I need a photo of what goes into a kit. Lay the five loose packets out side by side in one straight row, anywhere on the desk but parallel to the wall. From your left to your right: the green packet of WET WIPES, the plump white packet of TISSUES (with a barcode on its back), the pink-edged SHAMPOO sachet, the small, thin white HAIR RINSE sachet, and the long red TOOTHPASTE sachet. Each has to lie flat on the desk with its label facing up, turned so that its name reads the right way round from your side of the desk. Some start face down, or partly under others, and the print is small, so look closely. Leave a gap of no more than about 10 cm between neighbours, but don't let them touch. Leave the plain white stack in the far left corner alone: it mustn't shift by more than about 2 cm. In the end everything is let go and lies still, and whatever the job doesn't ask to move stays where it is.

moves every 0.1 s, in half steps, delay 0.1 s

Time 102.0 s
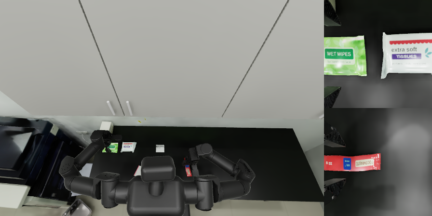C557 R544840336500600499400499491062e609754294 L385842378500600500498500400106e366748300

R506500501
hold
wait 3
R500524500
R500548500
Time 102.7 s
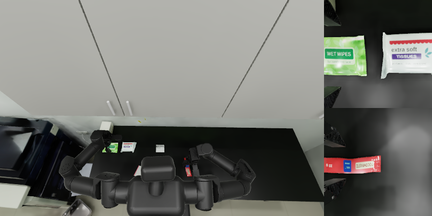C557 R546841337500600500400500491062e609754293 L385842378500600500498500400106e366748300

R491554493
R485548489
R485534493
R485524493
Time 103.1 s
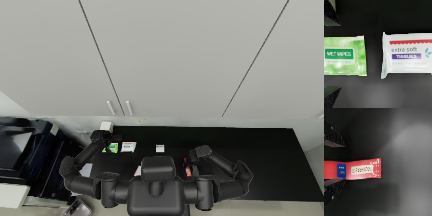C557 R547850337501600500400501491062e607757293 L385842378500600500498500400106e366748300

R485512495500498502488
R485504493500498502488
R485500493498498502478
R487498495498498502484
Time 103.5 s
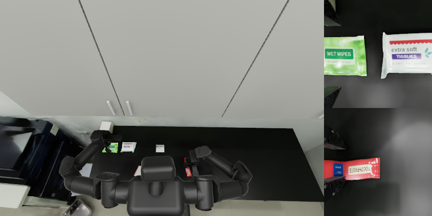C557 R547852337501600500400501491051e607758293 L385842378500600500498500400106e366748300

R488498497500498502478
R490500499500500502484
R490502499500500502488
R492502497500500502488
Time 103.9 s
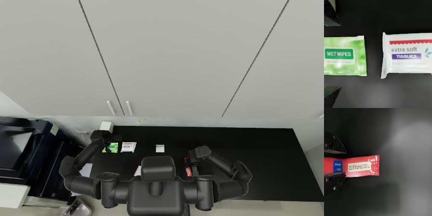C557 R546851337501600500400501490038e607758293 L385842378500600500498500400106e366748300

R492490497500500502488
R494478497
R500454502
R507436505
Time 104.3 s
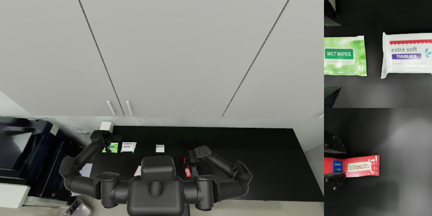C557 R544848335499600499400499490038e607758293 L385842378500600500498500400106e366748300

R505456510
R507484509
R504496504
R504498504
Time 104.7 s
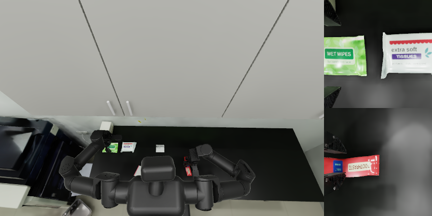C557 R545842336499600500400499490038e609755293 L385842378500600500498500400106e366748300

R504498504
R504498504
R504498504
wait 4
R500494502498514498490 L513490491500506500500
R498488504496528498490 L524480480500512500500
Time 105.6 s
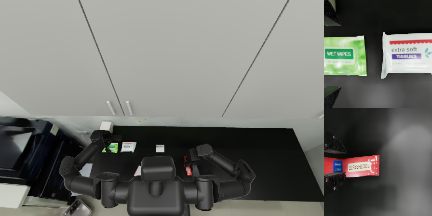C557 R545841337500600500400500493038e609754293 L386842378500600500497500400106e365748300

R493488513494540501490 L543482464500512500500
R490490523492550501490 L554486453500510502500
R484494538494554501490 L569492445500510500500
R470500547496554500490 L574496438498510500500
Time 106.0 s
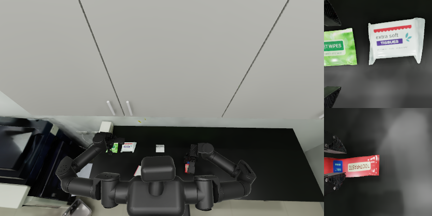C557 R545838341501600496403502525038e609755292 L394838371500600500490500400106e363745297

R463502552498554502490 L576500436498510500500
R459504552498554504490 L578500434498510498500
R459504552500556504490 L576502434500510500500
R455504553502556504490 L576504434500510500500
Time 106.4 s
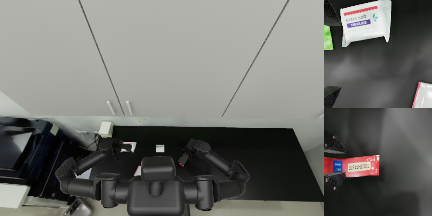C557 R541838353500600495422503562038e603763295 L409837359499600500484500401106e363746295

R453506551502554504490 L582506432498510498500
R451510551503554506490e451538533 L582506434498508498500
R449512551502554504490e444534542 L582508434498508498500e522552498
R449514553502554500490 L582510432498510498500e528556497
